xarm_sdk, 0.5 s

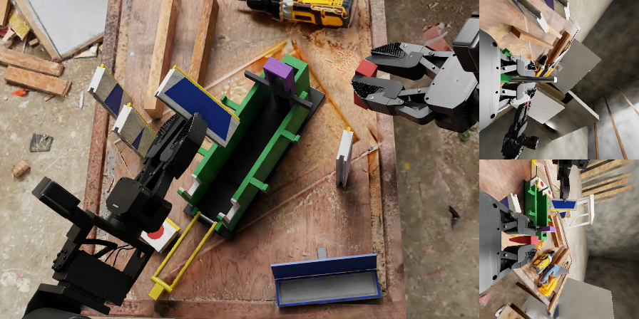R 469 -218 163, 70 57 -42, 63 -77 0, 22. L 482 39 174, 69 -73 -1, -55 -52 65, 15. Camera 141 -52 849, 36 5 -93, -29 -94 -17
right.set_servo_cartesian([469.1, -218.2, 163.5, 179.6, -64.9, 39.7])
right.set_gripper_position(225)
left.set_servo_cartesian([481.9, 38.9, 174.4, 90.5, -49.4, 43.0])
left.set_gripper_position(154)

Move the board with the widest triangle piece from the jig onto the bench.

right.set_servo_cartesian([469.1, -218.1, 163.4, 179.6, -64.9, 39.6])
right.set_gripper_position(58)
left.set_servo_cartesian([475.8, 78.2, 168.4, 90.8, -71.3, 44.5])
left.set_gripper_position(0)
